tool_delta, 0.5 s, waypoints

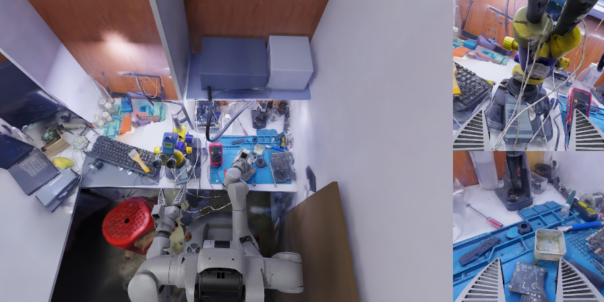R 153 1277 538, 35 64 68, 89 -1 -45, 80. L -254 1161 294, 3 37 93, 94 -32 10, 119. Camera 1338, 1 92 40, 100 -1 0

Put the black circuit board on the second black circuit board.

R480499537489500511491 L500500500500500500499
